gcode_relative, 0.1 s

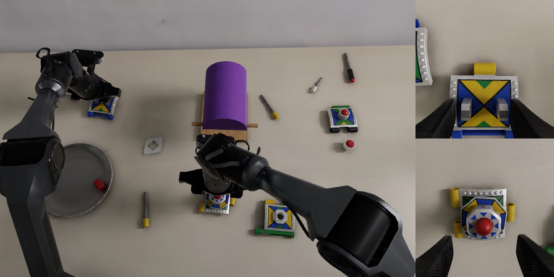R 245 -1 91, 1 0 -100, -11 -99 0, 59. L 527 329 52, 25 -4 -97, -16 -99 0, 50. Camera 10 -1 872, 43 3 -90, 1 -100 -3

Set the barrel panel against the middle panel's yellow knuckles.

T1 G91 G1 X0.0 Y0.0 Z0.0 A0.0 B0.0 C0.0 S60.1
T2 G91 G1 X-0.3 Y0.6 Z0.0 A0.0 B0.0 C0.0 S8.1
